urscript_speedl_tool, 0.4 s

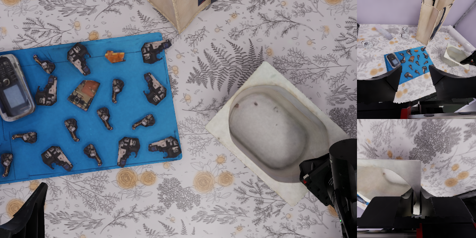R 243 780 -88, 7 92 39, 72 22 -66, 12. L -215 592 -88, 26 30 92, 96 -16 -22, 78. Camera 849, 1 100 -1, 100 -1 0

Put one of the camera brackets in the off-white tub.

speedl(in_tool([0.000, 0.050, -0.121, 0.06, -0.05, -0.11]), a=5) # right
rq_move(255) # right
speedl(in_tool([-0.107, 0.122, 0.185, -0.54, -0.81, 0.73]), a=5) # left
rq_move(72) # left
